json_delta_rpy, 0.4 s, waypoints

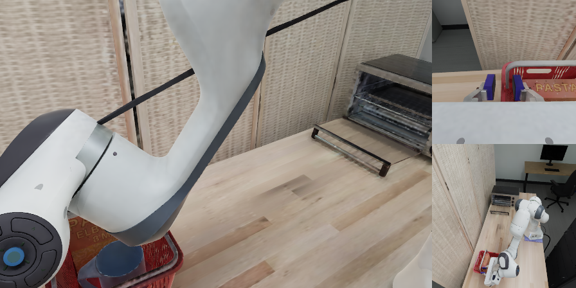R 420 544 203, 88 -3 -48, -5 -100 -2, 25. Camera -77 519 560, 72 -47 -51, -55 -84 1

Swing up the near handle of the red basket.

{"arm": {"position": {"x": -92.7, "y": -2.4, "z": 12.7}, "rotation": {"roll": -1.5, "pitch": 0.7, "yaw": -0.3}, "grip": 0.32}}
